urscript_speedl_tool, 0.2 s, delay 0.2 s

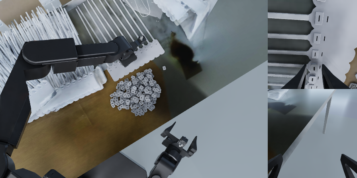R 209 1159 41, 53 37 76, 82 1 -57, 99. L -35 1174 356, 5 100 3, 59 0 -81, 26. Camera 1191, 0 98 19, 100 0 0

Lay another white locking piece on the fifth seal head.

speedl(in_tool([0.000, 0.000, 0.000, 0.00, 0.00, 0.00]), a=5) # right
rq_move(3) # right
speedl(in_tool([0.003, -0.003, -0.047, 0.00, -0.01, 0.02]), a=5) # left
rq_move(166) # left
